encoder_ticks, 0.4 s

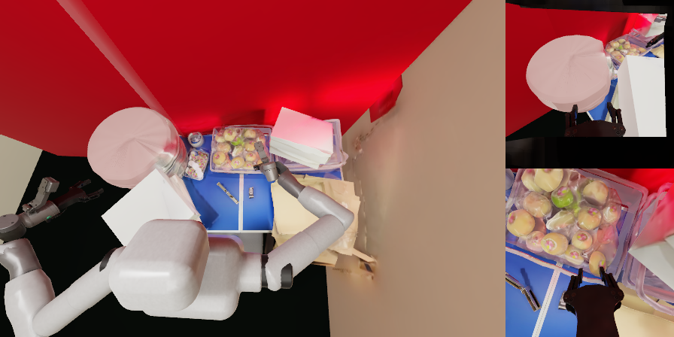R joints 62 54 -90 -100 99 38 -31, 468 -185 105, 43 19 -88, 40 -92 0, 41. L joints 76 50 -83 -96 -46 21 -71, 264 542 334, 69 -39 -61, -49 -87 0, 72. Camera 116 -165 1126, 30 2 -95, 4 -100 -1
2754,2662,1028,911,3171,2481,1695,41,2912,2611,1099,954,1523,2285,1237,72

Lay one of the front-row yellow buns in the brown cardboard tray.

2821,2643,935,989,3121,2489,1819,41,2912,2611,1099,954,1523,2285,1237,72
